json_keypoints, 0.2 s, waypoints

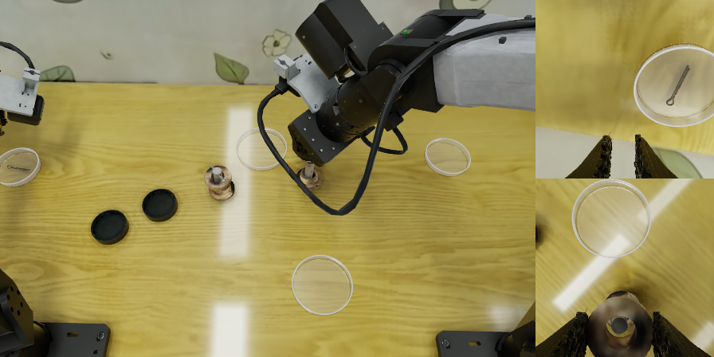R 272 -49 101, 31 30 -90, 70 -71 0, 40. L 319 440 70, 13 10 -99, -99 -6 -14, 17. Camera -86 1 564, 54 2 -84, 2 -100 0
{"right": {"points": [234.2, -85.6, 208.4, 250.8, -27.5, 100.5, 293.0, -70.7, 100.6]}, "left": {"points": [303.1, 427.4, 188.2, 300.1, 438.6, 67.3, 337.1, 441.1, 72.4]}}

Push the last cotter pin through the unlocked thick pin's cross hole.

{"right": {"points": [234.4, -85.6, 208.2, 264.9, -41.9, 100.2, 278.8, -56.2, 100.2]}, "left": {"points": [289.8, 428.4, 177.0, 269.6, 433.8, 57.4, 306.6, 434.0, 56.8]}}
